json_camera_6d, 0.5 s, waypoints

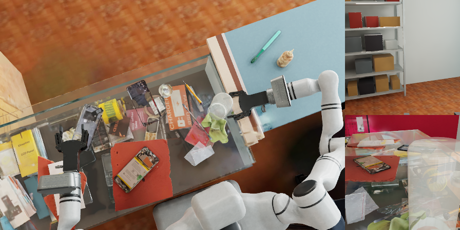R 197 -26 1250, -89 25 39, -18 -96 19, 61. L -309 46 1107, -10 -89 45, 99 -10 4, 62. Camera 1252, 0 -20 -98
{"right": {"position": [0.197, -0.026, 1.250], "rotation": [-0.420, -0.100, -0.902, -0.183, -0.964, 0.192], "gripper": 0.061}, "left": {"position": [-0.309, 0.046, 1.107], "rotation": [-0.009, -0.447, -0.895, 0.995, -0.097, 0.038], "gripper": 0.062}}

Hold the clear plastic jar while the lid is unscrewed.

{"right": {"position": [0.178, -0.022, 1.252], "rotation": [-0.420, -0.101, -0.902, -0.183, -0.964, 0.193], "gripper": 0.062}, "left": {"position": [-0.309, 0.046, 1.107], "rotation": [-0.009, -0.447, -0.895, 0.995, -0.097, 0.038], "gripper": 0.062}}
